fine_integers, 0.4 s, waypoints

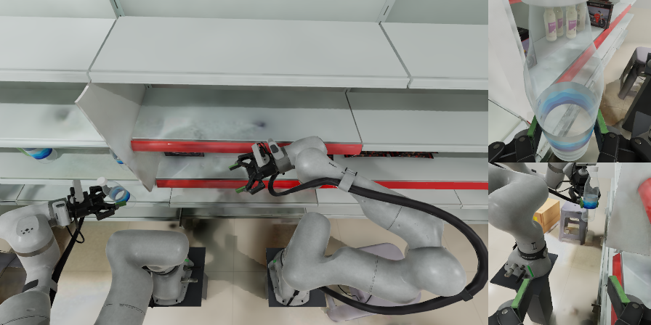R 235 -6 279, -25 91 -33, 96 29 6, 86. L 204 427 188, 47 -81 -34, -86 -51 3, 58. Camera -179 -33 1054, 53 -2 -84, 0 -100 2
23469,-638,27943,-11708,-16462,-8966,8560,20354,42739,18758,19088,-10555,13067,5760

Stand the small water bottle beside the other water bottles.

24311,-15564,21932,-14126,-16302,-9552,8560,29911,54192,12095,20821,-8793,13982,1811
